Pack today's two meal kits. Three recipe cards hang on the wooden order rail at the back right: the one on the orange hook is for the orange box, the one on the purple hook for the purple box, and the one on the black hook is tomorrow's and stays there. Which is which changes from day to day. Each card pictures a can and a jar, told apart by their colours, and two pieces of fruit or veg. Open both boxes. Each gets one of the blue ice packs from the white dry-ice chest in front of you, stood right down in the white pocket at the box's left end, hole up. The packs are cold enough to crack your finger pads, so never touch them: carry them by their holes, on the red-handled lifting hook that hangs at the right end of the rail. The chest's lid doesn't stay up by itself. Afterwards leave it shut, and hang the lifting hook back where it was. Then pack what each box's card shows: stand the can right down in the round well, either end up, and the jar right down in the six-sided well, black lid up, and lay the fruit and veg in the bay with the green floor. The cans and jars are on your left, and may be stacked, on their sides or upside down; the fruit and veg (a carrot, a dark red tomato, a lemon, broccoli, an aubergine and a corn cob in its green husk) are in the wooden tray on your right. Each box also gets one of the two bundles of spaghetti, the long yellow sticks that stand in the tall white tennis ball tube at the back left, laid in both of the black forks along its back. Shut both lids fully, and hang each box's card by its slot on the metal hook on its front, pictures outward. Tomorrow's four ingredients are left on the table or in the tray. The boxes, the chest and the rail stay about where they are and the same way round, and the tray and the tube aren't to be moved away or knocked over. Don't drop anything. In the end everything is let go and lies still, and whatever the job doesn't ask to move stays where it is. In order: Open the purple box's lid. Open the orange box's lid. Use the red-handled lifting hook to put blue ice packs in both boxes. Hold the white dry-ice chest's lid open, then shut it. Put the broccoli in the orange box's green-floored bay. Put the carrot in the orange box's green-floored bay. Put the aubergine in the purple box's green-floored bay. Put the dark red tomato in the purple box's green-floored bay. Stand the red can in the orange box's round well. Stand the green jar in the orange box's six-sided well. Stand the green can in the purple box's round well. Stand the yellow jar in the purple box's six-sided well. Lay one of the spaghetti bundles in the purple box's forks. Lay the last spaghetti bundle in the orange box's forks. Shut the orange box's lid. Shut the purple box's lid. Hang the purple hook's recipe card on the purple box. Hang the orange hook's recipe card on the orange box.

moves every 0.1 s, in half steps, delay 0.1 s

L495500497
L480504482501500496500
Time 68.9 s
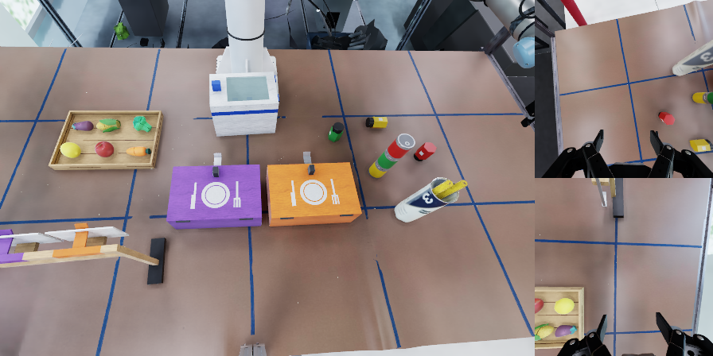C564 R287653338493600506401493488088 L702635356503599489401505512088

L454508463502498492500
L419512439502498486500
L379516416501496482500
L336524399500496477500
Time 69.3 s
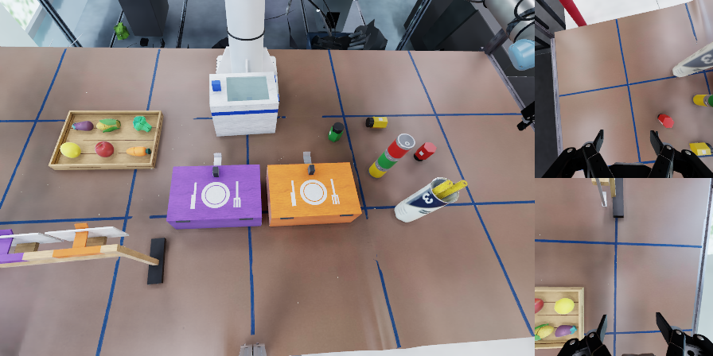C564 R287653338493600506401493488088 L698636353506599490401508512088

L293530390496496476500
L251538387490496477500
L295530413490498483500
L264534421486498484500
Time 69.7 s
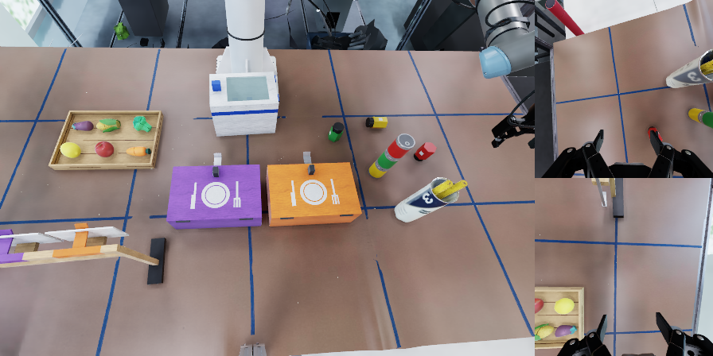C564 R287653338493600506401493488088 L676640340516598489402517510088

L230536433480496489500
L279528450484498492500
L237532462479496494500
L301522476484498498500
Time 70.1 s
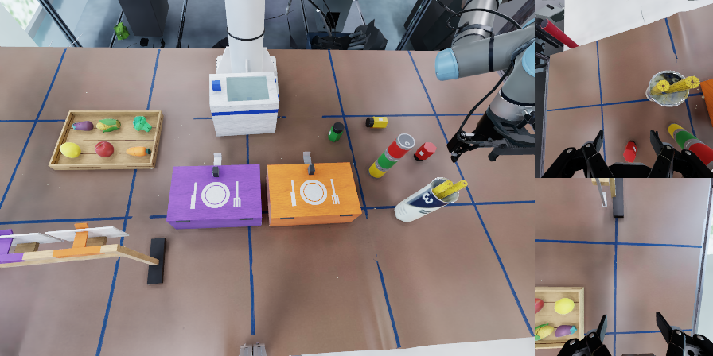C564 R287653338493600506401493488088 L648644332522596483403524507088

L257526488479496503500
L215524505475496508500
L262520507480496507500
L228516525478496513500
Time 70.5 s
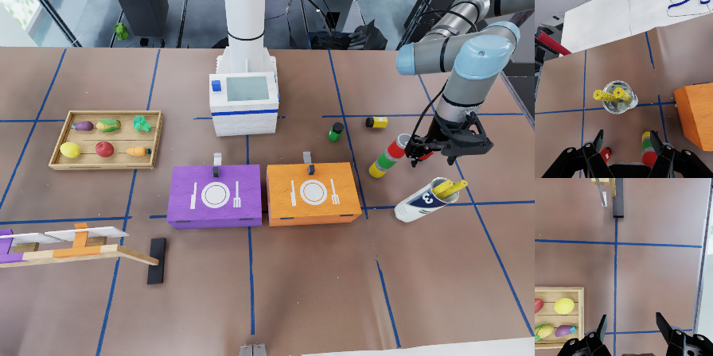C564 R287653338493600506401493488088 L619647330523594476403524503088

L299510525482496512500
L269506543481494518500
L248500560480494522500
L296498552483494518500
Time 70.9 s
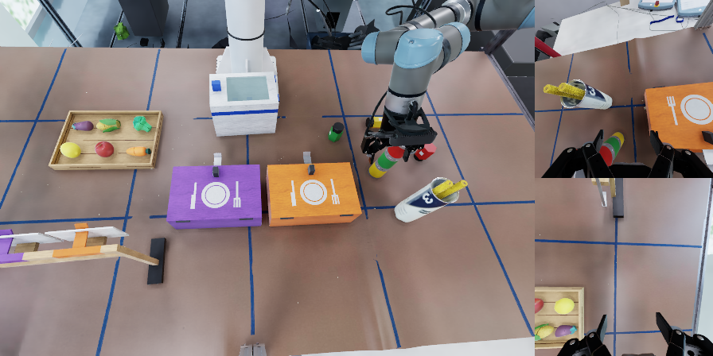C564 R287653338493600506401493488088 L591649333519593468402520500088

L284494565484494523500
L292488573485492525500
L298486577487492527500
L321482575487492526500
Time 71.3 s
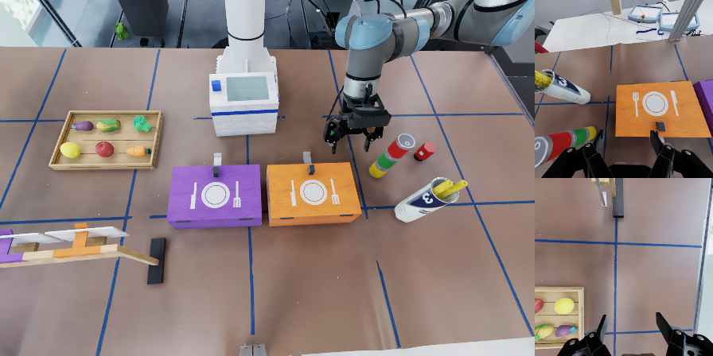C564 R287653338493600506401493488088 L565649340511592462401511496088

L362484561491494520500
L408488542494496513500
L446492525496498507500
L472494513
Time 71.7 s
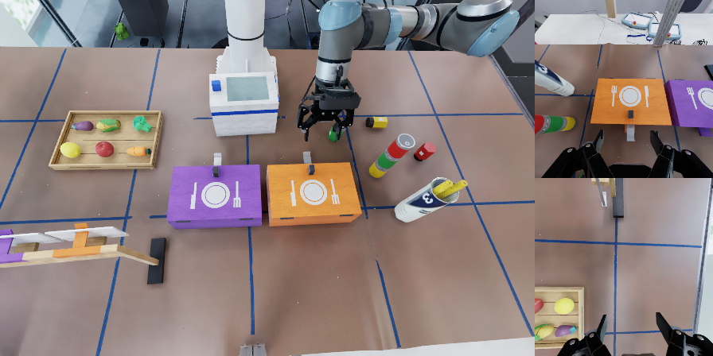C564 R287653338493600506401493488088 L548648347505591458400502493088

L484496506
L491496504
L493496502
L496496501
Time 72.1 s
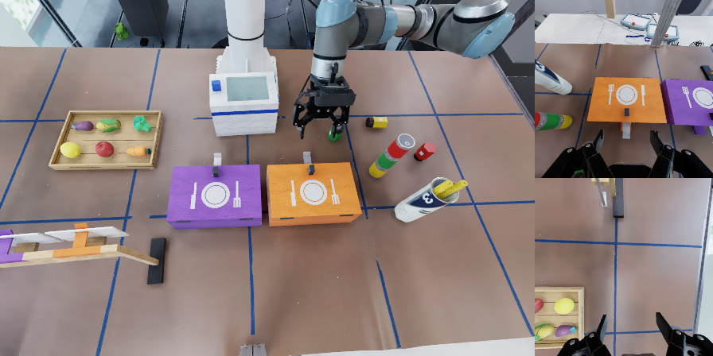C564 R287653338493600506401493488088 L545647349504591458400501492088

hold
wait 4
R508500494
R529502475498498506500
R563504448499498512500
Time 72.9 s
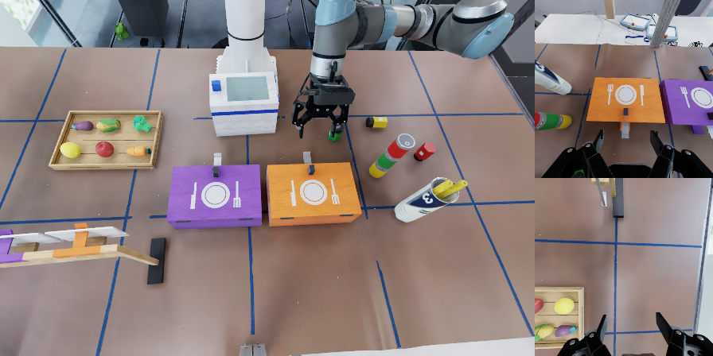C564 R287653338492600506401493488088 L545647349504590458400500493088

R611508416495496519500
R668512387491494527500
R729518368486494529500
R695516394488494524500
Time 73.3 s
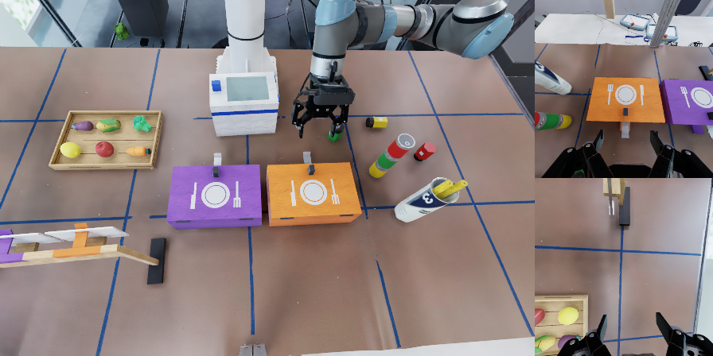C564 R298654329485599505402486487088 L545647349504591458400500493088

R744522393482492522500
R687516425484494514500
R749522425478494513500
R696516446481494509500
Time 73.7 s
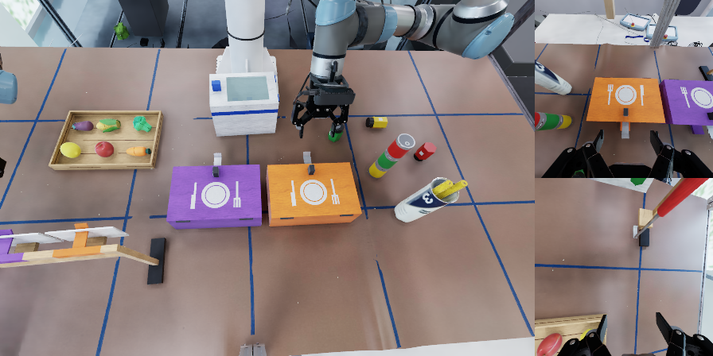C564 R324657316476597498404476485088 L545647349504591458400500493088

R772522450475494508500
R713518467480496505500
R791522480473494499500
R728516490478496498500
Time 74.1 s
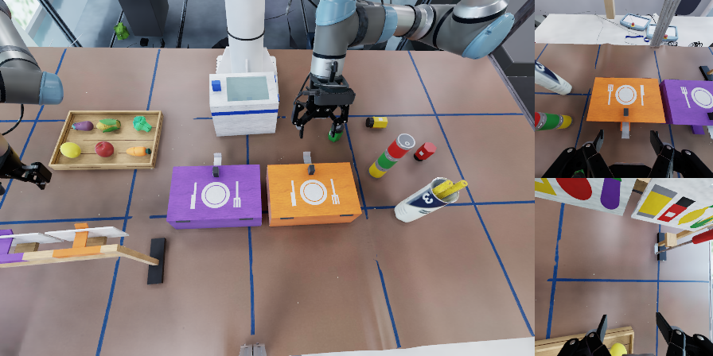C564 R352659310472595489406471486088 L545647349504591458400501493088

R802516509471496492500
R737510513477496492500
R804508539473498485500
R734504537479498486500
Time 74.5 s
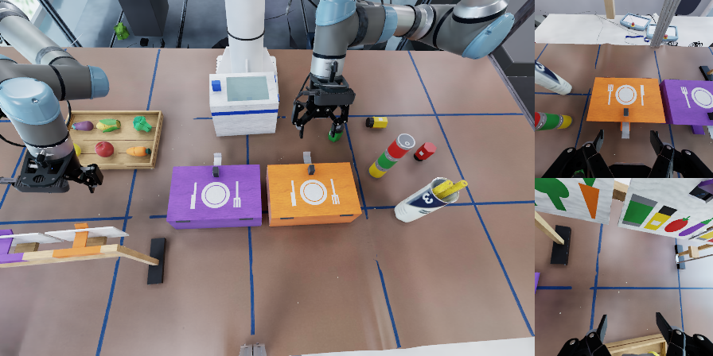C564 R383662309474594478405471487088 L545647349504591458400501493088

R795500567475498479500
R725496557480500482500
R773490587478500474500
R707488571485500479500
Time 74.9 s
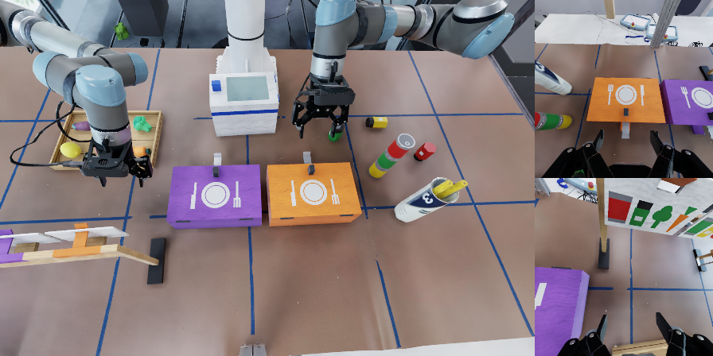C564 R415662315480593469404476489088 L545647349504591458400501493088

R743480597482502473500
R757472617484504467500
R708474598487504472500
R704468606489504470500
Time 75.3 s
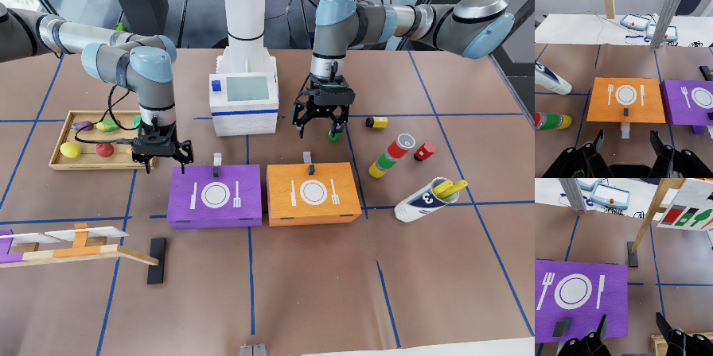C564 R443661326490592462401486491088 L545647349504590458400501493088

R675468598491504473500
R642470583494504478500
R598478561496504484500
R560484539497502489500
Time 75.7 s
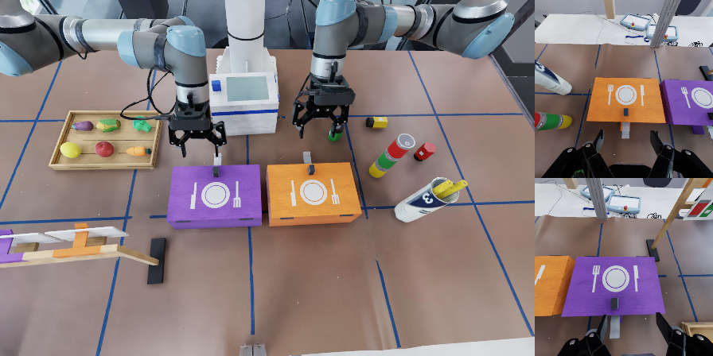C564 R465657337500591459400496493088 L545647349504590458400501493088

R532490521500502494500
R518494511
R509496504
R506496502
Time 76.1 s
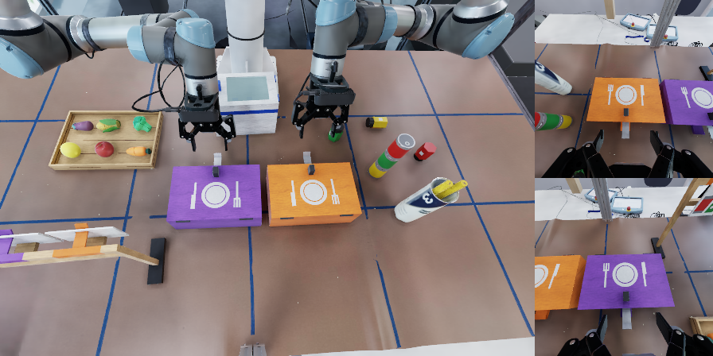C564 R470656341502591458400500494088 L545647349504590458400501492088

R504498501
hold
hold
hold
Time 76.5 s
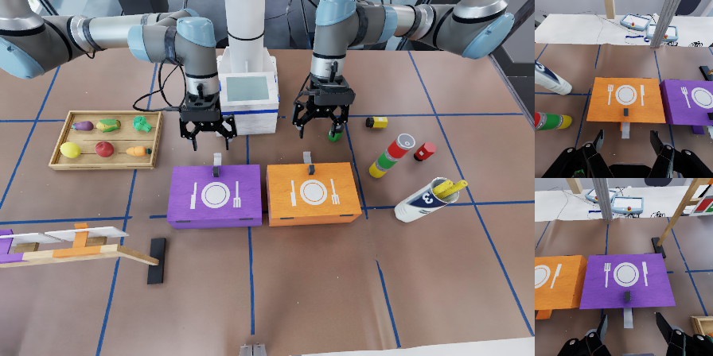C564 R470656341503591458400500494088 L545647349504590458400501492088

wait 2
R499510496499500502460 L501512496500500500460
R501520490499500502460 L500524492500500500460
R502530486498500501460 L502534486500500500460
R505536483 L502542484
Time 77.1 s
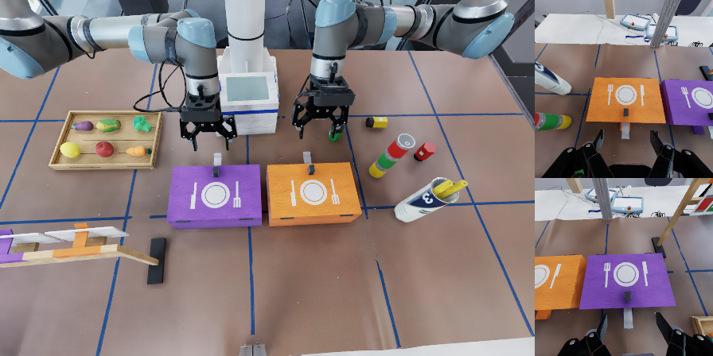C564 R470657341502591458400500494084 L545648348504590458400500493084

R505540481498500499460 L503544482500502500460
R505542481500500500471 L501546482500502500471
R503538482500500500485 L501546482500502500486
R502532484500502500489 L501546482500502500489
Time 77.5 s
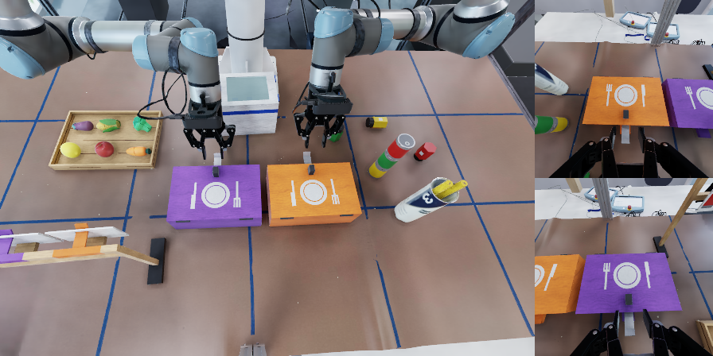C564 R471661339502591458400500494046 L545653346503590458400500493046

R502526486500502500492 L503546482500502500492
R502522486 L503548480
R501522488 L503548480
R501520488 L503546480
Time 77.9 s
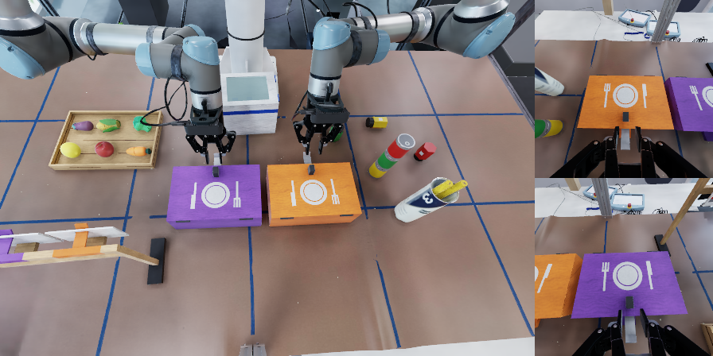C564 R471665337502591458400500495037 L545658344503590457400500494037

R500526485 L503546480
R501532482 L501544480
R499536479 L501542480
R501532482 L499540479
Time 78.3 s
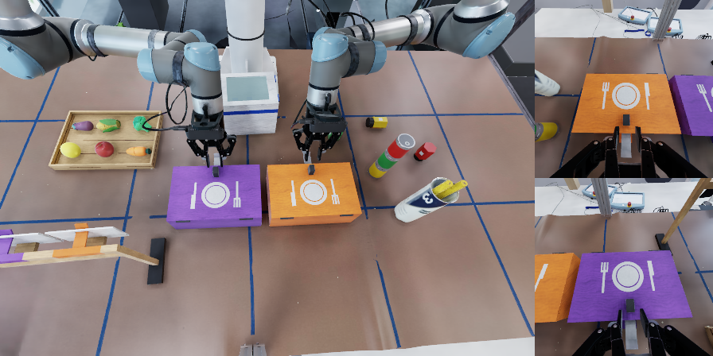C564 R472668336502591458400500495037 L545664342503591458400501494037

R500524485 L499540479
R499518489 L501540480
R500510494500500500463 L501532482
R499506496500500500463 L500526484
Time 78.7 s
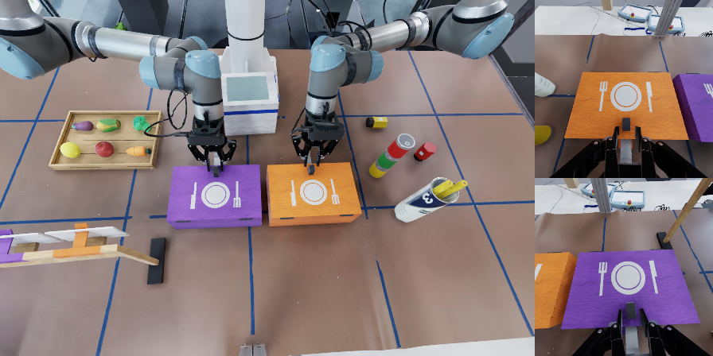C564 R472671334502591458400500495037 L545669340503591458400501494037

R499502496500500500463 L501516488500502500463
L500508492500502500463
R499498498500500500471 L501502496500502500463
R499498498500500500483
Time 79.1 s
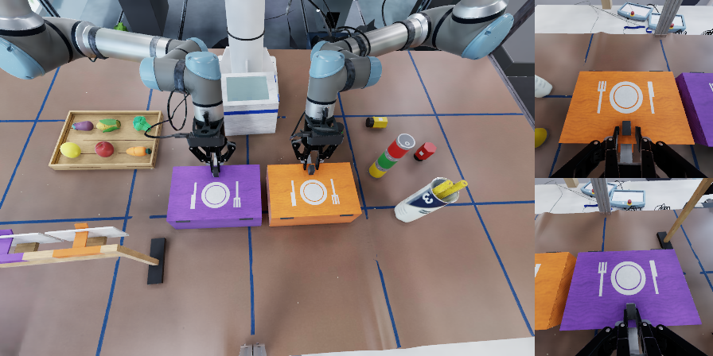C564 R472671334502591458400500495017 L545672339503591458400501494033

R499486498502500501483 L501498498500500500471
R500474494506500500483 L501498498500500500483
R500464494510500501490 L501498498500500500483
R500462494510500501490 L501498498500500500483
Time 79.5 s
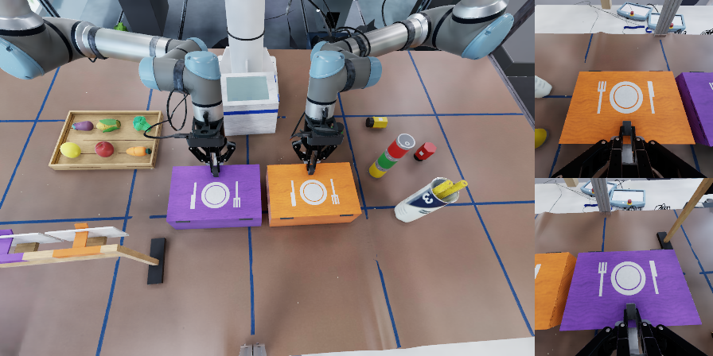C564 R472670334502591459400500495017 L545672339503591458400501495017

R501450488515500500490 L500478494508500502490
R500440484516500500490 L501458490514500502490
R502432476520500501490 L500440484520500503490
R502426469522500502490 L501426480522500502490
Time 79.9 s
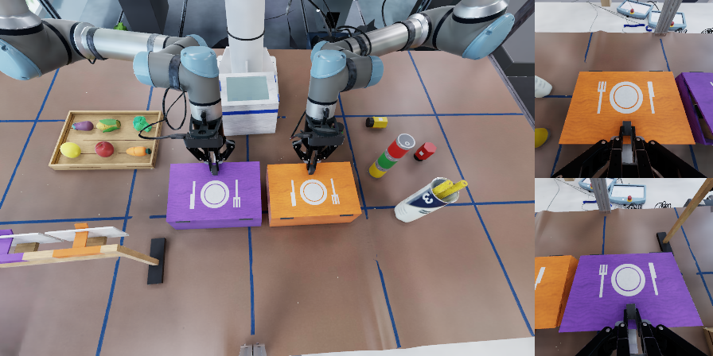C564 R472665332502594465400500495017 L545670338503592460400501495017

R503426466522500502490 L501422473524500502490
R502426459523500500490 L500420469526500503490
R504430455525500500490 L501422463526500503490
R503432451525500500490 L501424459526500503490
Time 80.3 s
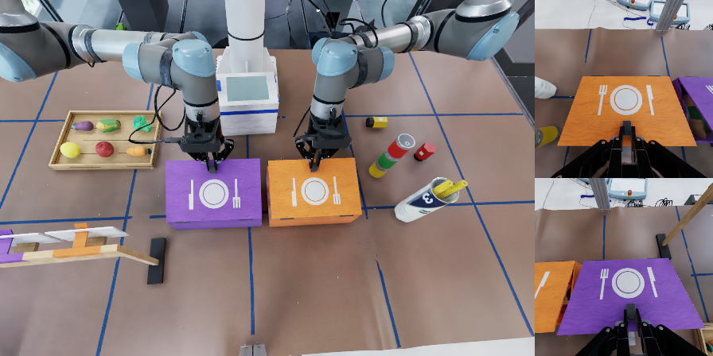C564 R472656328501596474400500495017 L546661335502595470400500495017

R504434447525500500490 L502428453527500501490
R503438443525500500490 L501430449527500501490
R504442439525500500490 L500434444529500501490
R503446435525500500490 L501438440529500501490
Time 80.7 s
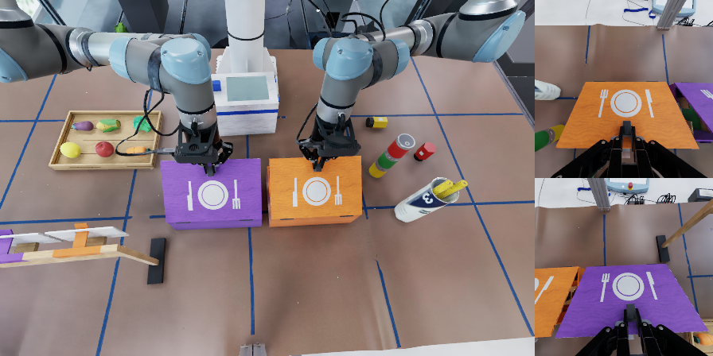C564 R472649322501599484400500495017 L546653330501598481400500495017

R504454439522500502490 L501446442524500502490
R503462443520500501490 L502454447522500502490
R503470449516500502490 L501462451518500503490
R503476457514500502490 L500470461516500502490
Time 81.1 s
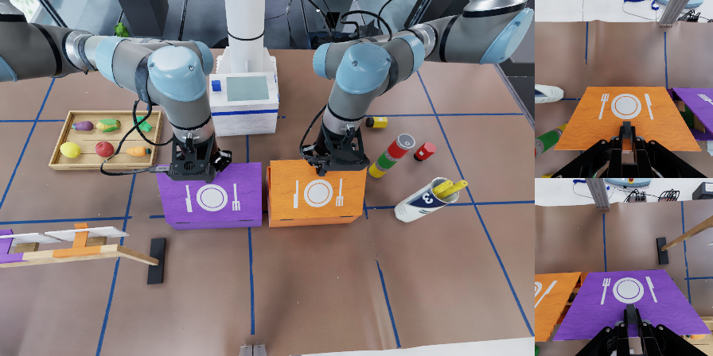C564 R473643315500600493400500495017 L546646324501600492400501495017

R502480459512500501490 L500474461514500502490
R502482459512500501490 L500476461514500502490
R503484457513500499490 L501478459514500502490
R502486461512500501490 L500480463512500501490
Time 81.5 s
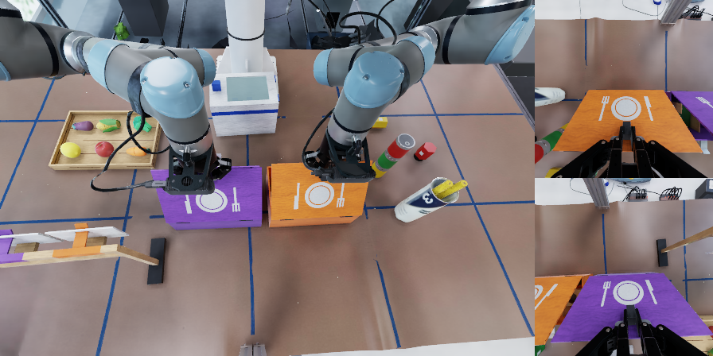C564 R473641309500600499400500495017 L547643319500600498400500495017

R502488461512500501490 L500482461514500502490
R502488459512500501490 L500484461514500502490
R501490457514500502490 L499484456514500502490
R502492461512500501490 L500486461512500501490
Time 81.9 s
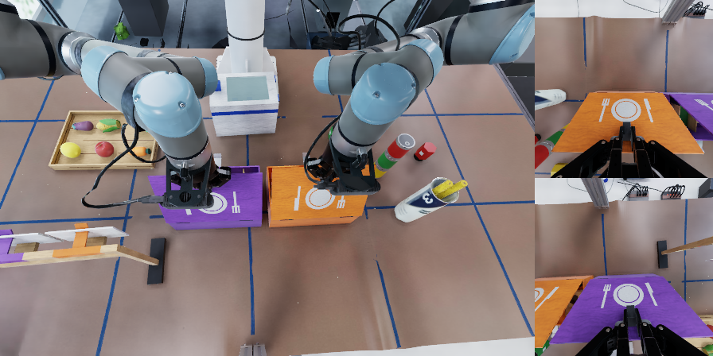C564 R473639304500600504400500495017 L547641314500600504400500495017

R502494459513500499490 L501488459512500501490
R501494459513500499490 L501488459514500502490
R501496457513500499490 L501490457515500500490
R502496459512500501490 L500492461514500502490
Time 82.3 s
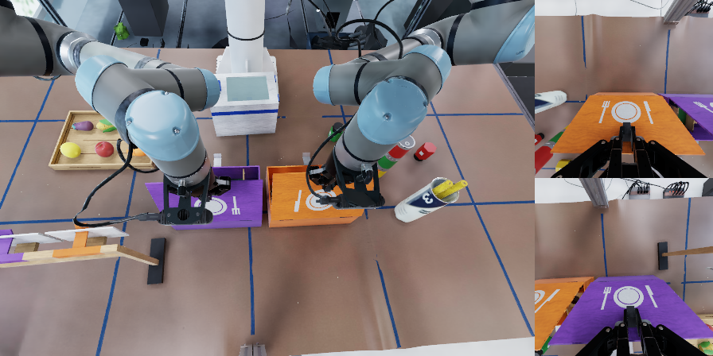C564 R473638300500600510400500495017 L547639309500600510400500494017

R501500459512502501490 L501494459514500502490
R501502457512502501490 L499496456514500502490
R502502455514502502490 L500496454514500502490
R501504459512500501490 L499498458512500501490
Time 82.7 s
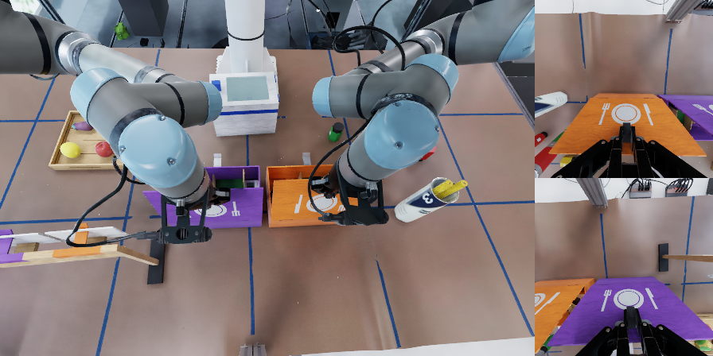C564 R474638294499599515400500495017 L548639304499599516400500494017

R501506459512500501490 L499500458515500500490
R501508459512500501490 L499502458515500500490
R501510457512500501490 L499504456515500500490
R500510461512500501490 L500504461514500502490
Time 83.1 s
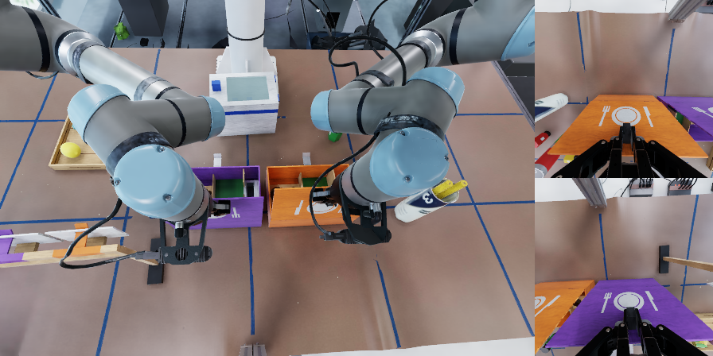C564 R474639289499598520400500495017 L548638299499598521400500494017

R500512461512500501490 L500506461514500502490
R500514461512500501490 L500508461514500502490
R501516459514500502490 L499510458514500502490
R501516463512500501490 L500510463514500502490
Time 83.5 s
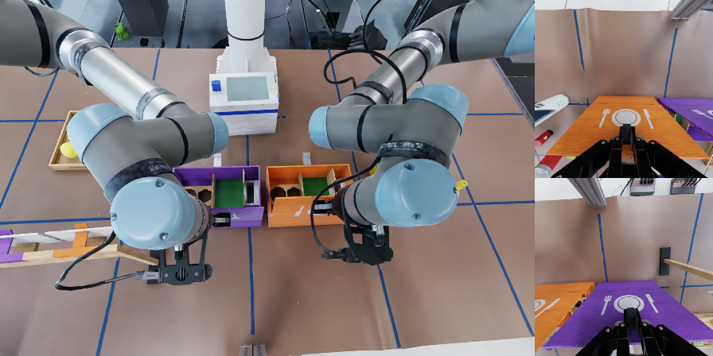C564 R474640284499597525400500495017 L548639294499596527400500494017

R501512473510500501523 L500514461514500502490
R500508484506500500523 L498516460514500502490
R498504491504500501523 L499518458514502502490
R499502496502500501524 L499516465514502502490
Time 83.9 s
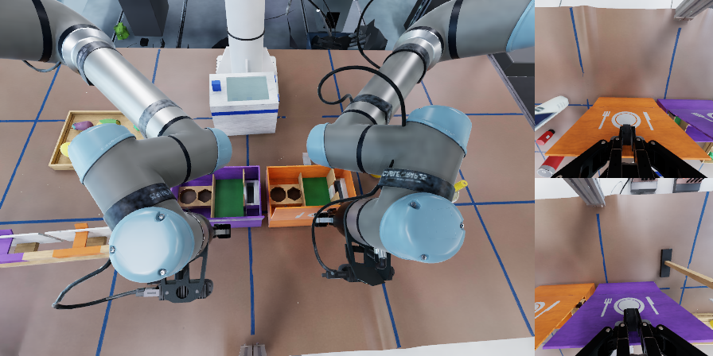C564 R474642281499596529400500495018 L549640289498594533400500494017

R499500498500500500522 L498512475510502501523
R502498501500500500507 L498508485506500500523
R501486498 L498504493504500501523
R501474496 L497502497502500501523
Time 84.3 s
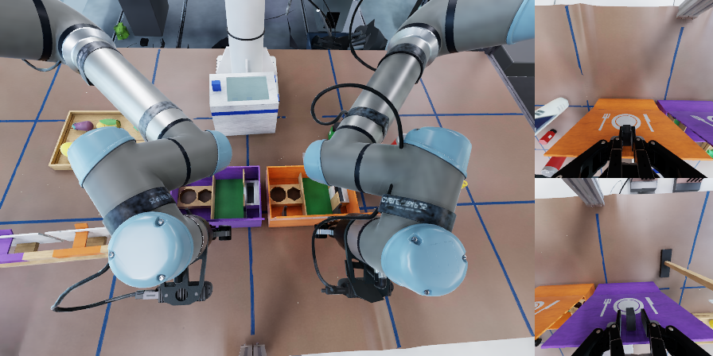C564 R474642280498596530400500495040 L549642285498593537400500494018

R502464494 L498502499502500501522
R502456492 L496500499500500500507
R502452492
R501452490
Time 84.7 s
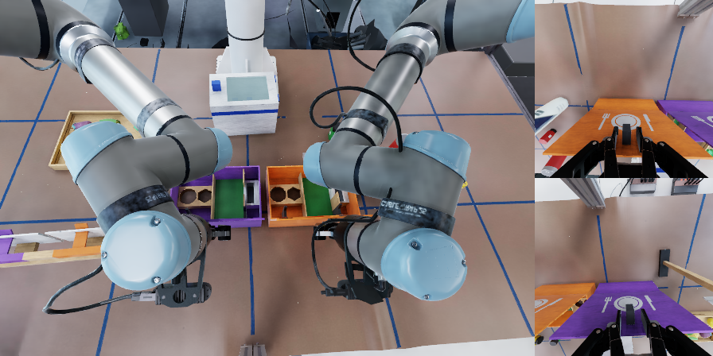C564 R474638279498596530400500495040 L549642285498593538400500494040

R501452490
R502422492 L501460490
R501394496 L501420480
R501408498 L501414480
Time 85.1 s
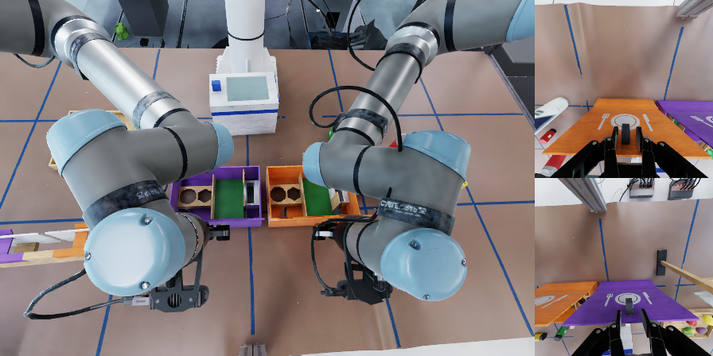C564 R474632278498595530400500495040 L548641285498593538400500494040

R500430500 L505418481
R499458502 L505438489
R499478502 L506454493
R499490502 L505464495
